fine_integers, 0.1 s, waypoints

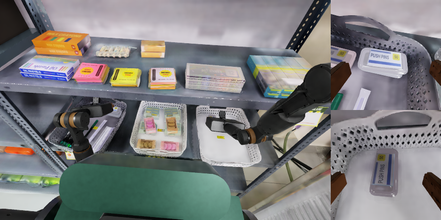R 529 -260 81, 79 3 -62, 0 -100 -5, 71. L 531 305 114, 81 -12 -58, 2 -97 23, 71. Camera -15 -17 697, 69 2 -72, 7 -100 4
52909,-26034,8116,-27829,372,-13543,7114,53068,30495,11371,26223,1747,13325,7097

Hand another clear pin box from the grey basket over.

52909,-26034,8116,-27818,380,-13538,7178,53871,31502,10604,26544,2839,12910,7146
